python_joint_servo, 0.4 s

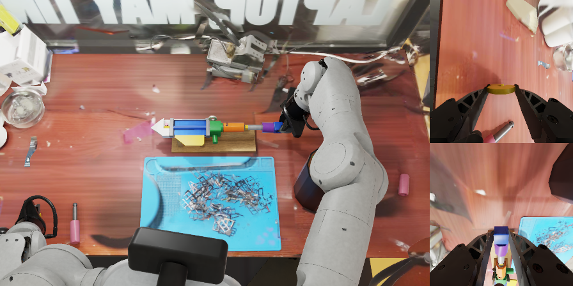R joints -2 -77 -52 -31 -121 10 -66, 553 -160 82, -5 27 -96, -98 -18 0, 26. L joints -33 73 57 -125 -116 -5 48, 178 475 29, 43 34 -84, 85 18 50, 52. Camera 0 -62 1121, 41 7 -91, 17 -98 0
right.servo_j([-0.028, -1.337, -0.901, -0.548, -2.108, 0.181, -1.146])
right.gripper.move(0.026)
left.servo_j([-0.577, 1.281, 0.987, -2.180, -2.025, -0.094, 0.838])
left.gripper.move(0.052)

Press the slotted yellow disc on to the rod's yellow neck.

right.gripper.move(0.000)
left.servo_j([-0.574, 1.280, 0.982, -2.186, -2.027, -0.093, 0.841])
left.gripper.move(0.011)
